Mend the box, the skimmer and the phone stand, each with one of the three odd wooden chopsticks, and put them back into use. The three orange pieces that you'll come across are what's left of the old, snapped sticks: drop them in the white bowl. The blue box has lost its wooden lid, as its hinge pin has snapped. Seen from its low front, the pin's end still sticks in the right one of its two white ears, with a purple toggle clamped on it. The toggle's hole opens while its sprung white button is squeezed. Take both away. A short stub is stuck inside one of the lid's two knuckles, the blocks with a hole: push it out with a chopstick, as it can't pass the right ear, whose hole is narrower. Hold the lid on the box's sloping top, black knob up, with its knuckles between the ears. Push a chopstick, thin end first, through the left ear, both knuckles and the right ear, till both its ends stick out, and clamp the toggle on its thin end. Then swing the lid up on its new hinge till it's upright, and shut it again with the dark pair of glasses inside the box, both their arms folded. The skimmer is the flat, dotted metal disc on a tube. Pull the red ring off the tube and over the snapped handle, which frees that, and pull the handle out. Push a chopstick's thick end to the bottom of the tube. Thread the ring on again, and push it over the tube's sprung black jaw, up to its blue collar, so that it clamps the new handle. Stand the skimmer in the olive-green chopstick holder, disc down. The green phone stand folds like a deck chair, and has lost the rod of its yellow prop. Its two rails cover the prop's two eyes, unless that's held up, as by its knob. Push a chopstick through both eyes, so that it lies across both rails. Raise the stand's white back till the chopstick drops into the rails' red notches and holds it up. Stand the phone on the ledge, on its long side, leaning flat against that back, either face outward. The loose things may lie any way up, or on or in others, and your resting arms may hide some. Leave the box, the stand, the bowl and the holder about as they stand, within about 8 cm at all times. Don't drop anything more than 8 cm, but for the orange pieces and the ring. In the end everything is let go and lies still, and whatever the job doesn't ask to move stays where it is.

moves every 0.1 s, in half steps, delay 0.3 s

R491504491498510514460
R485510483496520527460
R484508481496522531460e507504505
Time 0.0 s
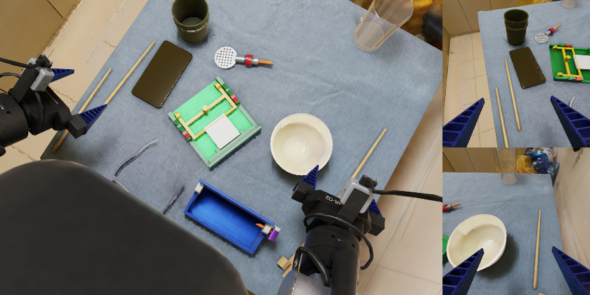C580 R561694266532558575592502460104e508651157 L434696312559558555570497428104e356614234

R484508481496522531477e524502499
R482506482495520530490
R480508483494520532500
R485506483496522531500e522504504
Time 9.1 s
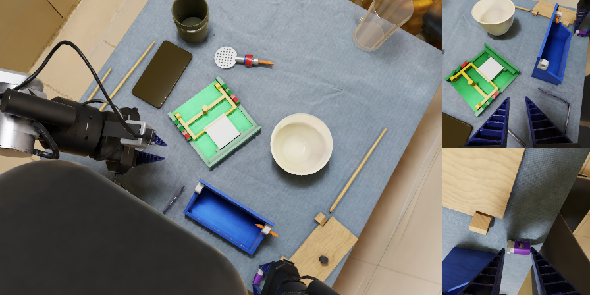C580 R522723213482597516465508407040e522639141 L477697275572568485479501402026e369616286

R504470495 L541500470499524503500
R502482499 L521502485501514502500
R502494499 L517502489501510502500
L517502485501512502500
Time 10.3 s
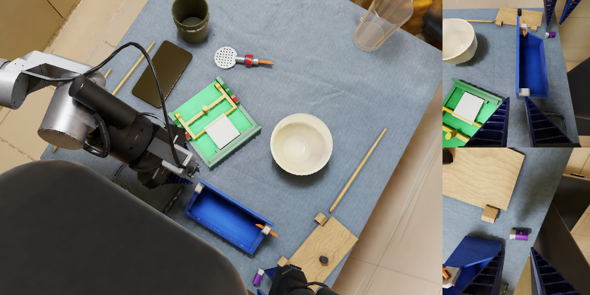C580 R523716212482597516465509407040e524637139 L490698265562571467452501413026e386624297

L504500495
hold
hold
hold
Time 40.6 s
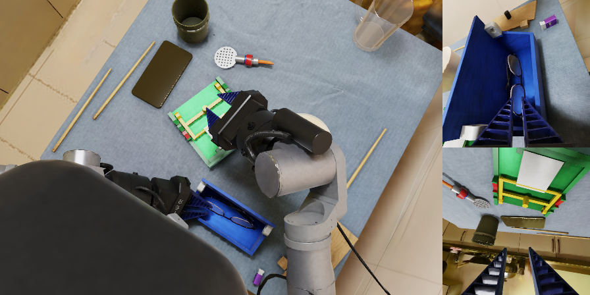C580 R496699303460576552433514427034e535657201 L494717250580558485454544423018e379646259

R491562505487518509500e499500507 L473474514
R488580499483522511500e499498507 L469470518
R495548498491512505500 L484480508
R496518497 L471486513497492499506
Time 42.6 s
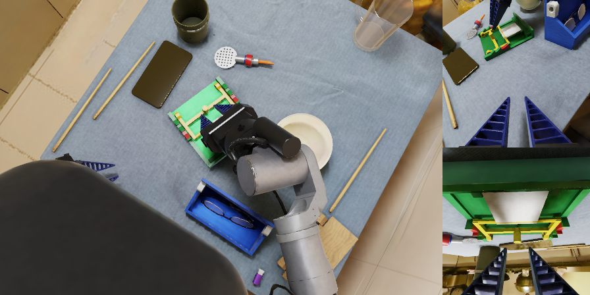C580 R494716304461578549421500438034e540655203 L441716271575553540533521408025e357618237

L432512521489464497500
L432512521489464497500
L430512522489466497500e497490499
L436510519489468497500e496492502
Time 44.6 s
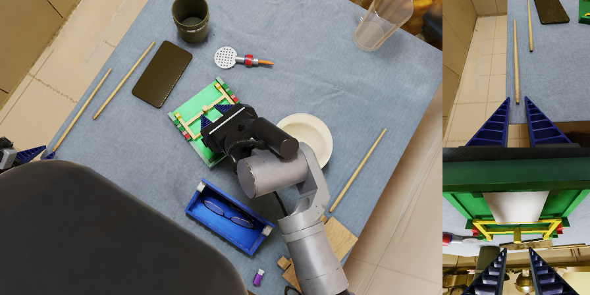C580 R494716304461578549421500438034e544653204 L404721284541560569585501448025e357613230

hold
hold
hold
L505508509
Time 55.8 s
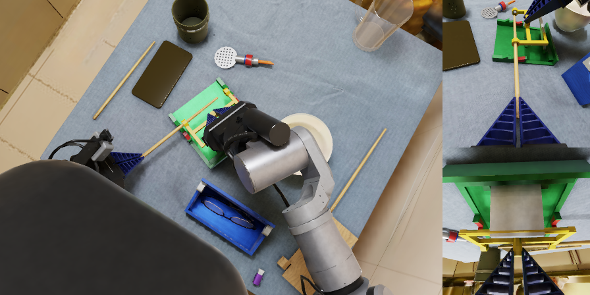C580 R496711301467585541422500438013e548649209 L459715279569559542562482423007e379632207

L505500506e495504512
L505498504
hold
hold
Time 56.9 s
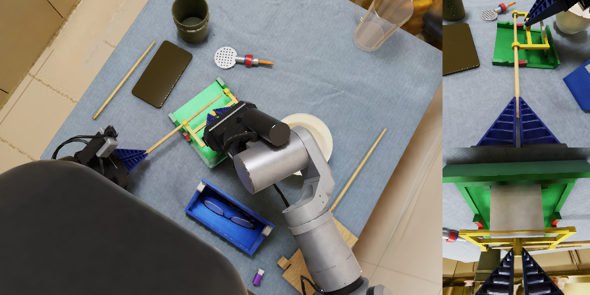C580 R495711301467585541422500438013e548649209 L461714281569560541561483423007e381634208

L508500507e495506512
L511502508
L513500507
L505502504
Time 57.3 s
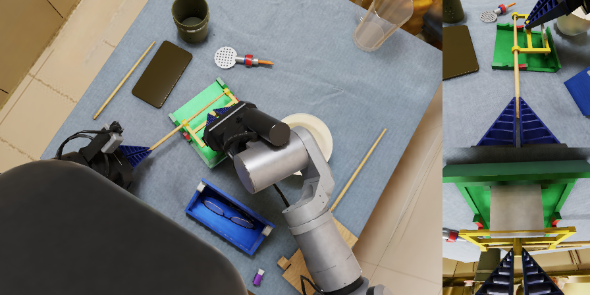C580 R495711301467585541422500438013e548649209 L463714283568560541561483423007e382636209

L504502503
L505502504e495504512
L507502505e494506514
L509502504
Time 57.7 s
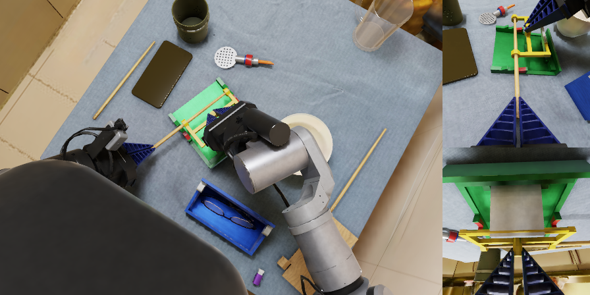C580 R495711301467585541422500438013e548649209 L465714284569560541561483423007e383637210

L506502504
hold
hold
hold
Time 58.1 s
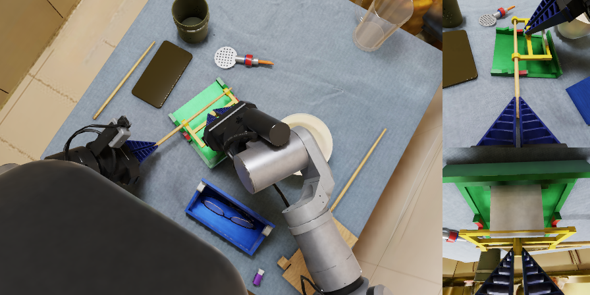C580 R495711301467585541422500438013e548649209 L467714285569560541561483423007e383638211

hold
hold
hold
hold
L500500500
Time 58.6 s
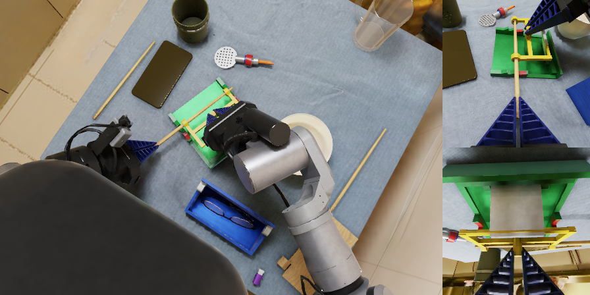C580 R495711301467585541422500438013e548649209 L467714285569560541561483423007e383639211

L512500510
L523500519
L518500513
L515500512e497510517
L516502514e498512521
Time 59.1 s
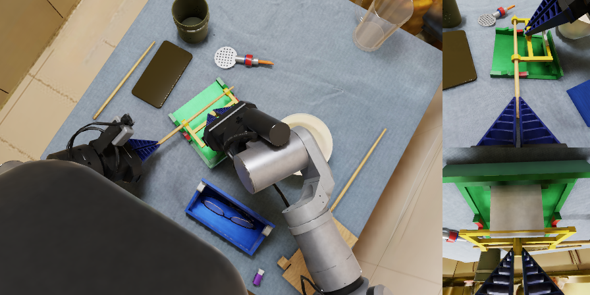C580 R496711301467585541422500438013e548649209 L469714287568560541561483423007e385640212

L518500513
L510500506
L507500505
L510500506e495506516
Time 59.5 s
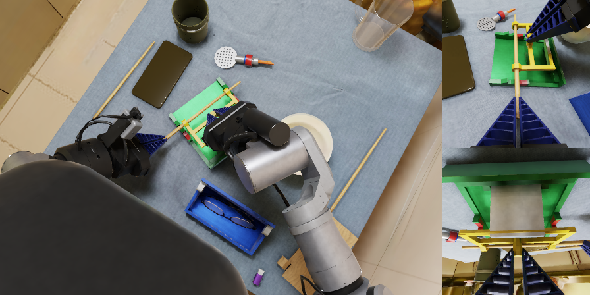C580 R496711302467585541422500438013e548649209 L472714290568560541561483423007e386643215

L511500508e492506520
L508500507
L507500505
L508500507
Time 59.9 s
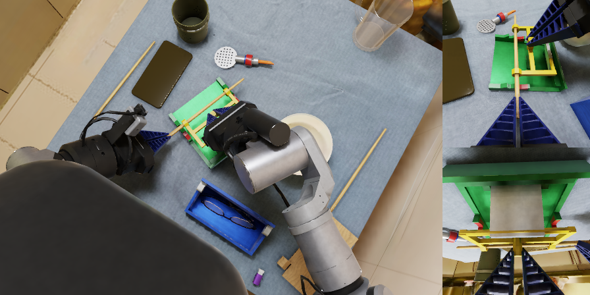C580 R496711301467585541422500438013e548649209 L474714291568560541561483423007e387644216

L507500505
L504500503e493502513
Le490500512
hold
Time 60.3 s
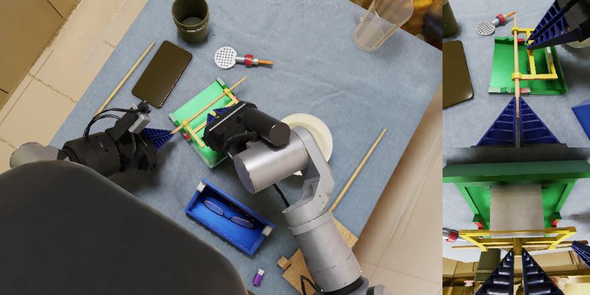C580 R496711301467585541422500438013e548649209 L475714292568560541561483423007e387645218

hold
hold
L500502500500500500514
L500502500500500500514
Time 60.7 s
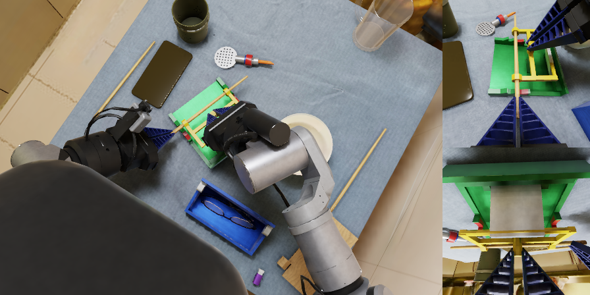C580 R496711301467585541422500438013e548649209 L475714292568560541561483423007e386645219

L500500500500500500510
hold
hold
hold
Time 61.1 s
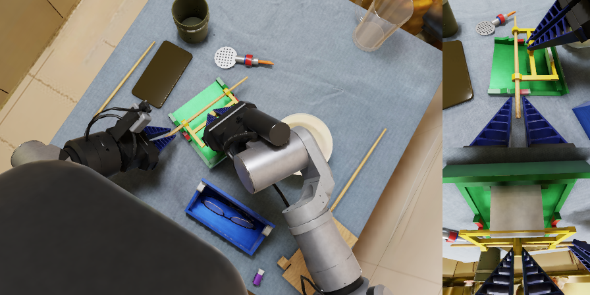C580 R495711301467585541422499438013e548649209 L475715292568560541561483423019e385644218

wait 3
L477478485
L451456471
L464472478
L488492495
hold
hold
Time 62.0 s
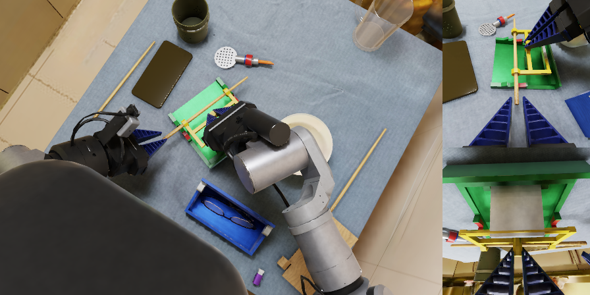C580 R495711301467585541422499438013e548649210 L469709288568560541561483422019e381640216

R504504498486500489490
R504510495474500480490
R504510495472500476490
R504512495472500476490
R504512498473500478490
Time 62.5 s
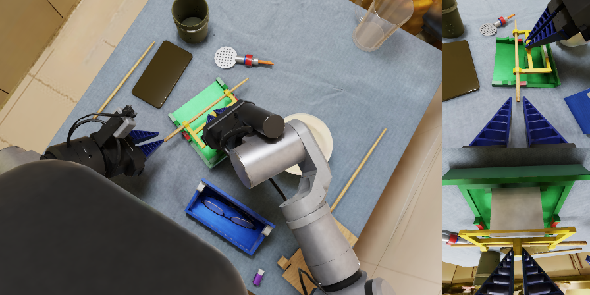C580 R496712301475592531421499438013e545647217 L470709288569560541561483423019e380639216

R503512501475500481490
R501508502485500488490
R500508504488500490490
R501512502485500488490e478466549
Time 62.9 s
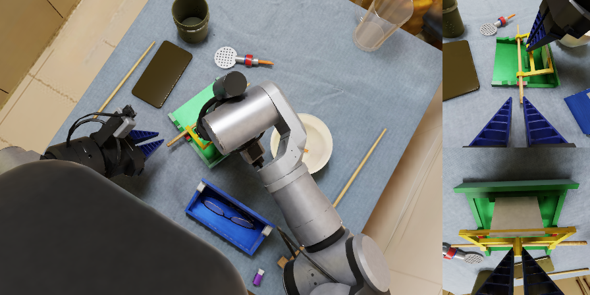C580 R496715300489598514422500438013e539642230 L469709288568560541561483423019e380639216

R501512502482500487490e474460554
R503508501489500492490
R504504500
R504502498
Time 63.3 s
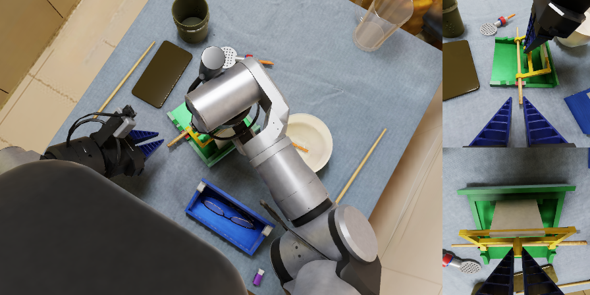C580 R496716301496600505422499438013e535638237 L469709288568560541561483423019e380639216

R504502498
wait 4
R502502499500500500516
R502502499500500500516
R499502498500500500513
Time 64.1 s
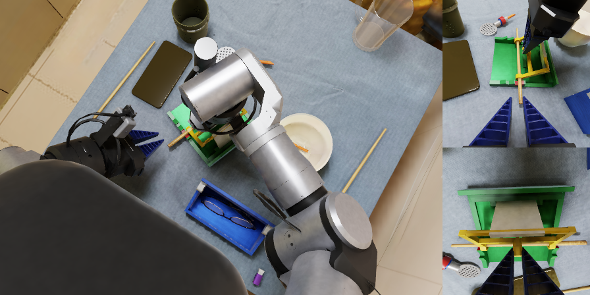C580 R496716301496600503422499438014e534636239 L469709288568560541561483423019e380639216

R497500499
hold
hold
hold
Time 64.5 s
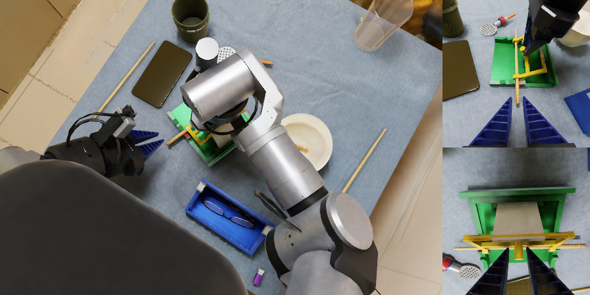C580 R497717301497600503421499438027e534636239 L469709288568560541561483423019e380639216

hold
hold
R502470499
R503440496
R511438490498490505511
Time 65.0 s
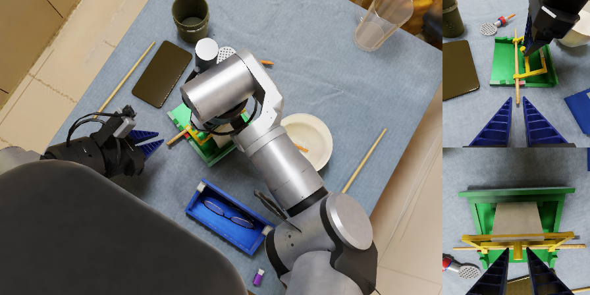C580 R496716300497600503422499438028e535636239 L469709288568560541561483423019e380639216

R519454479496482509511
R535470467493476513506e558478486
R535478459491470518500e561478482
R544484459492468515500
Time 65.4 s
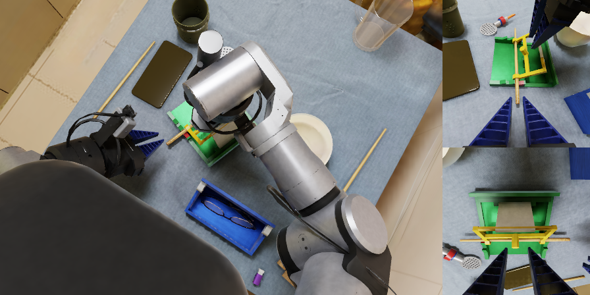C580 R499706296492600499428493431038e542633238 L469709288568560541561483423019e380639216

R540482459492470515500
R538484456490470516500
R538484456490470516500
R543484456489472517500
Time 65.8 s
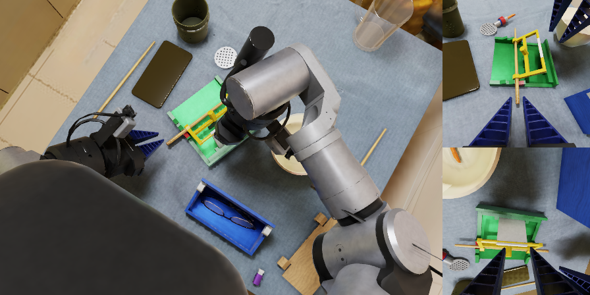C580 R506703288482598490445482418038e550631235 L469709288568560541561483423019e380639216

R543484456489472517500
R543484458490470516500
R542484458490470516500e526472498
R543488458492472515500e526470498
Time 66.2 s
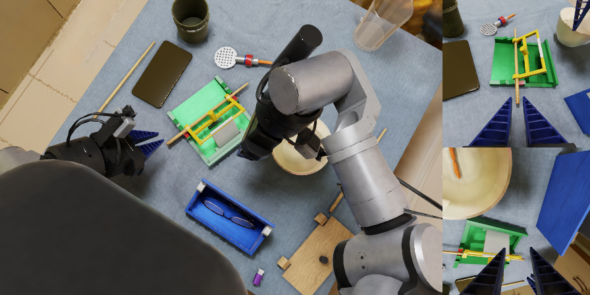C580 R515699276473593476472469409038e557627232 L469709288568560541561483423019e380639216

R549492455494470514500
R546496449495470516500
R545500452495472516500
R545508448497472517500e520484487
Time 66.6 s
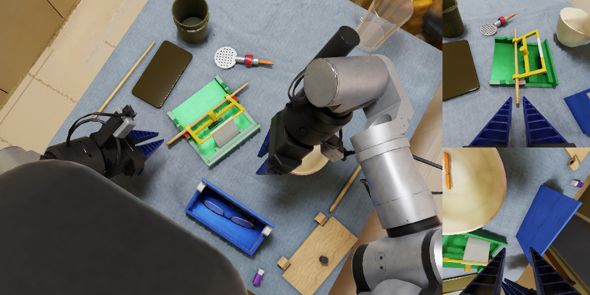C580 R522697268469589466495462407038e561624230 L469709288568560541561483423019e380639216

R547512447500472518500e525482483
R534508469500484509500
R528512472502486508500
R537520459507478514500
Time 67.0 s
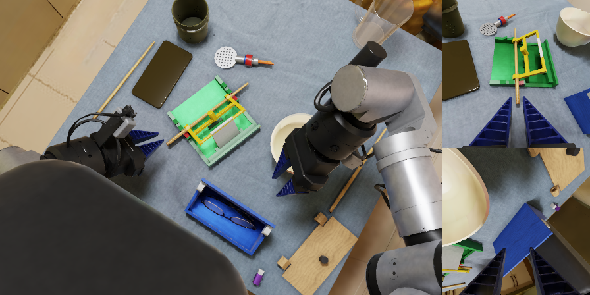C580 R532699257466584457521463410038e564623228 L469709288568560541561483423019e380639216

R534520460504484512500
R531522464504486512500e515490486
R537528459508480516500e518490482
R543526460507484510500
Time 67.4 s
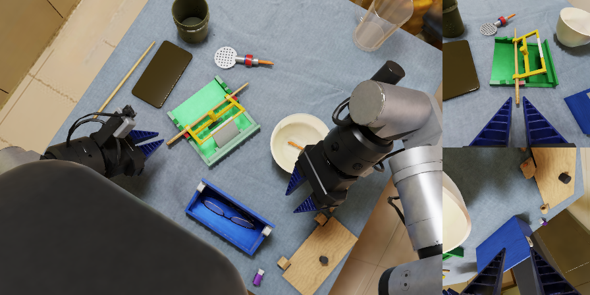C580 R538702250465582456535467412038e567622224 L469709288568560541561483423019e380639216

R534524460506484512500
R538528456508480516500
R535526459505484511500
R536526461505484511500
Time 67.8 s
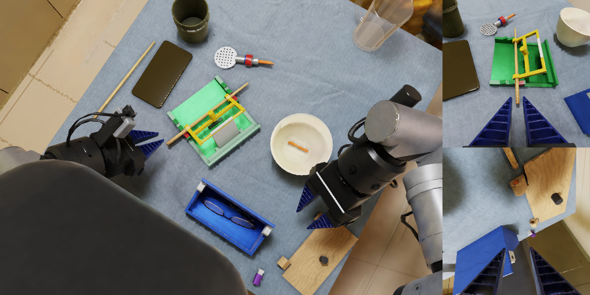C580 R546708241462581455553479418038e570622219 L469709288568560541561483423019e380639216

R535526462507482514500
R534526460506486512500
R519514479503494505500
R517512485502496504500e504494503
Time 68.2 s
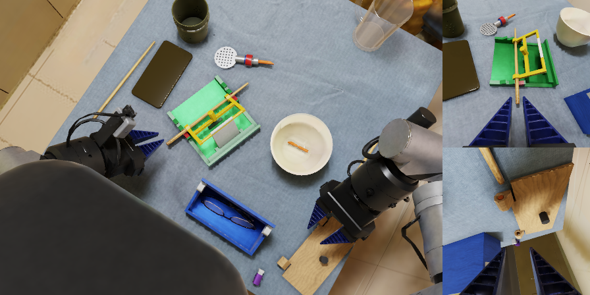C580 R553713233460579454565489425038e570624217 L469709288568560541561483423019e380639216

R519512484505492506500e502494504
R524510481505492504500
R515508486503494505500
R512508487502494504500
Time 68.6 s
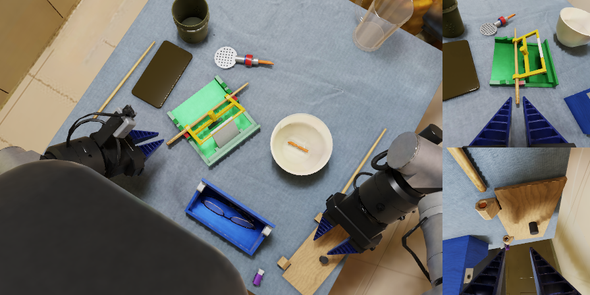C580 R557716229459579454570494429038e570625216 L469709288568560541561483423019e380639216

R509506491
R509506491501496502500
R509506491502496504500
R507506492
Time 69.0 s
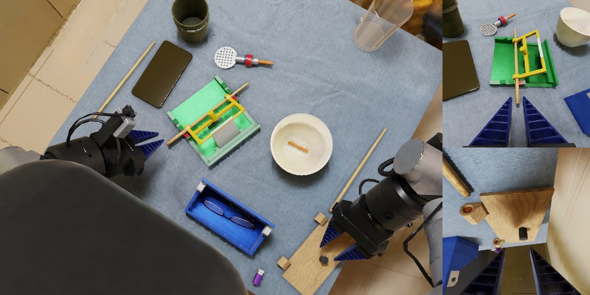C580 R559717226459579454573497431038e570625216 L469709288568560541561483423019e380639216

R507506492501498502500
R504504495
hold
hold
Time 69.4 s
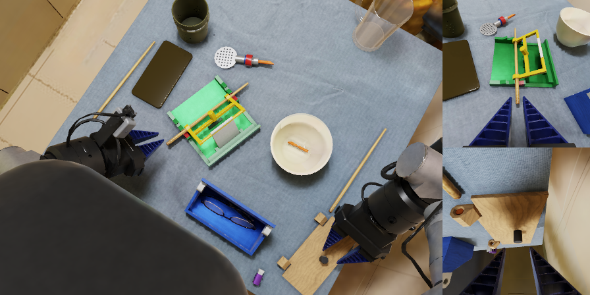C580 R560718225459578453574499433038e570626215 L469709288568560541561483423019e380639216

hold
R494510496
R489518492
R487520488499500503500
R489516492
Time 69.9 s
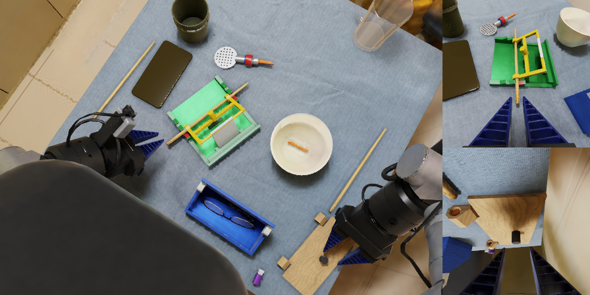C580 R560719224459578454574499433038e569626215 L469709288568560541561483423019e380639216

R493514495
R495510496
R495508496
R495510496
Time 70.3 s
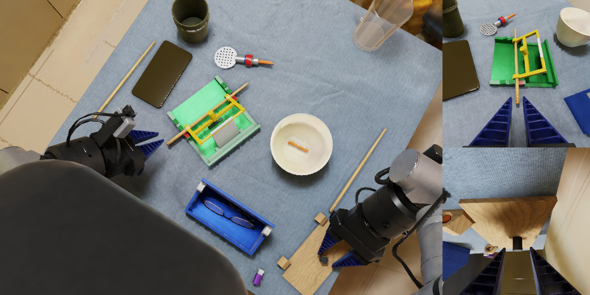C580 R558723223458578453574500433038e568628215 L469709288568560541561483423019e380639216

R495510494
R495508496
R498504496500500500462
R498502501503500501462
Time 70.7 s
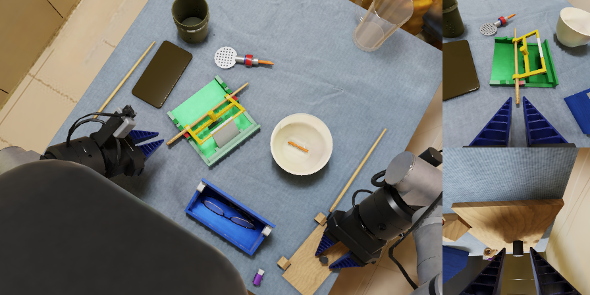C580 R557725222458578453574500433038e567629215 L469709288568560541561483423019e380639216

R500500500501500502477
R500500500500500500486
R498500501500500500486
R498500501500500500486
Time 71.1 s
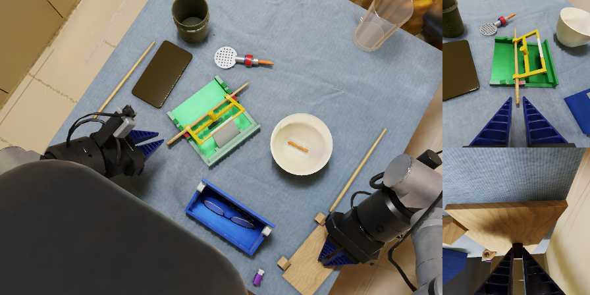C580 R557725221458578454574501433015e567630214 L469709288568560541561483423019e380639216

hold
hold
hold
hold
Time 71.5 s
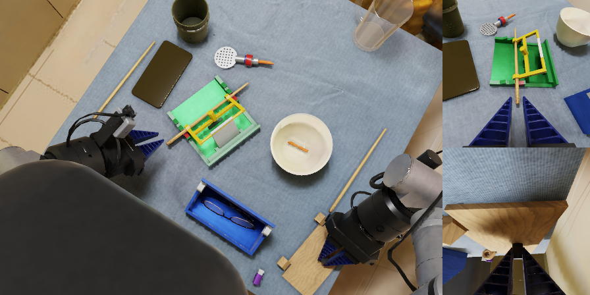C580 R557725221458578453574500433015e568629215 L469709288568560541561483423019e380638215

R506484512 L471508508503494501506
R513468525 L442516514506488504506
R517460534 L427526515505488506500
R514474522 L453518508502492504500
R505476531506504499490 L452516511505492504500
R500468547510508502490 L441518517506490504500
R498462562513508503490 L428526517505488506500
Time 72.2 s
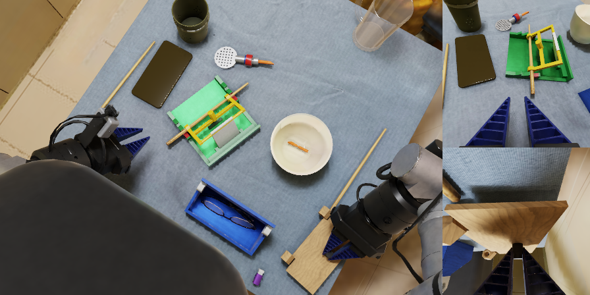C580 R559719226458578454574501433015e568626217 L458712292564560549568488427024e376634215

R499474541507506501490 L451516509503492505500e495490494
R497476542509506500490 L453516508504492503500
R492470556512510501490 L441518517505488502500
R492466572514512502490 L429526514505488506500
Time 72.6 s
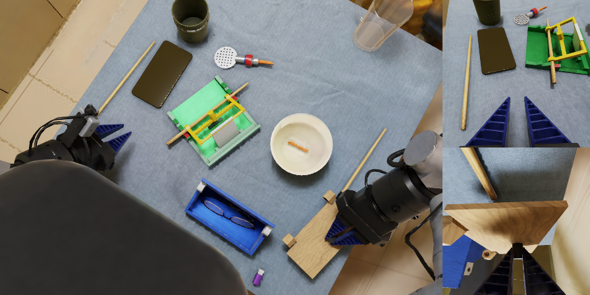C580 R558714235455580461571505429015e570623218 L448715294559560555572492431024e373632215

R495476547510508502490 L454516508503492505500
R495478547512508501490 L453516508502492504500
R493472557513510500490 L441518517506488504500
R492466572514510502490e505476513 L429524516507488505500
